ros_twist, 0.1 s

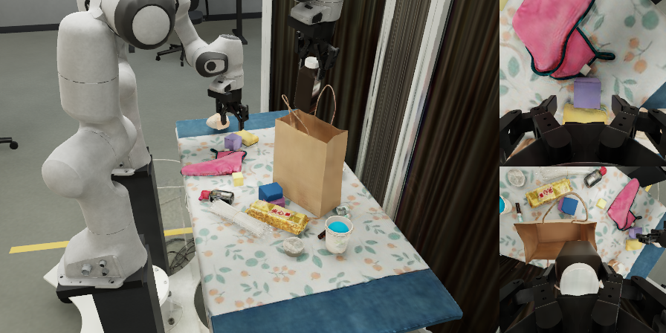R 565 -27 425, -4 17 -98, -50 85 17, 57. L 385 304 104, 0 -3 -100, -67 74 -2, 74. Camera 200 -1069 818, 15 82 -55, 98 -18 0

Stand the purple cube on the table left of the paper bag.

right_twist: {linear: {x: 0.008, y: 0.020, z: -0.003}, angular: {x: 0.05, y: 0.04, z: 0.03}}
right_gripper: {position: 0.017}
left_twist: {linear: {x: -0.006, y: 0.007, z: -0.012}, angular: {x: 0.06, y: -0.01, z: -0.04}}
left_gripper: {position: 0.074}
